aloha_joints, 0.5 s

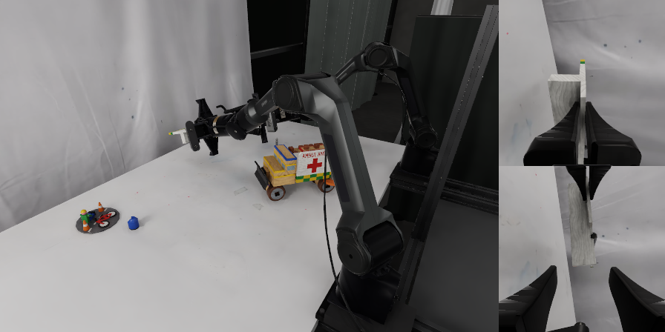R joints 20 122 -67 -26 -37 -51, 516 -53 154, 80 56 -22, 38 -17 91, 55. L joints -22 126 -84 -34 -20 -62, 581 91 164, 93 -19 -32, 31 -8 95, 5. Camera -47 715 497, 50 -73 -47, -83 -56 0
[-0.386, 2.194, -1.472, -0.598, -0.345, -1.081, 0.05, 0.356, 2.132, -1.178, -0.453, -0.651, -0.892, 0.55]

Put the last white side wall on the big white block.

[-0.385, 2.194, -1.472, -0.598, -0.345, -1.078, 0.00, 0.354, 2.209, -1.287, -0.463, -0.638, -0.980, 0.56]
